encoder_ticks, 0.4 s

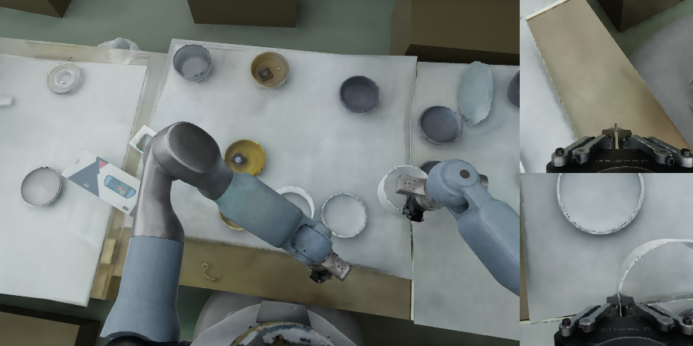R joints -21 25 -22 106 -17 -41 -81, 383 -323 116, -1 0 -100, 99 -13 -1, 4. L joints 151 87 -81 -106 -58 33 12, 186 -132 54, -20 -28 -94, -83 56 0, 6. Camera 142 13 1132, 30 8 -95, 11 -99 -5
1813,2337,1801,3249,1851,1577,1124,4,3764,3043,1128,838,1386,2426,2183,6

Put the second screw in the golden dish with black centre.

1901,2431,1715,3230,1794,1597,1085,0,3762,3042,1125,837,1383,2429,2183,0
